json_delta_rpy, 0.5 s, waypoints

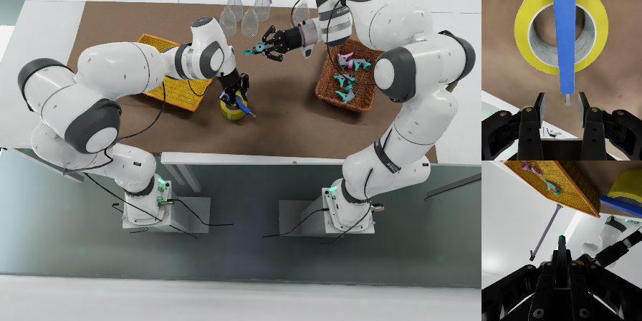R 463 -19 207, -27 95 -17, -82 -32 -48, 13. L 293 35 113, -22 -35 -91, 74 -67 8, 41. Camera -278 19 1054, 33 1 -94, 3 -100 0

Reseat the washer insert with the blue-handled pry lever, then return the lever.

{"right": {"position": {"x": -28.1, "y": -46.8, "z": -6.5}, "rotation": {"roll": 0.6, "pitch": 30.3, "yaw": -12.6}, "grip": 0.00}, "left": {"position": {"x": -3.2, "y": -18.6, "z": -20.4}, "rotation": {"roll": 0.2, "pitch": 1.5, "yaw": 2.0}}}
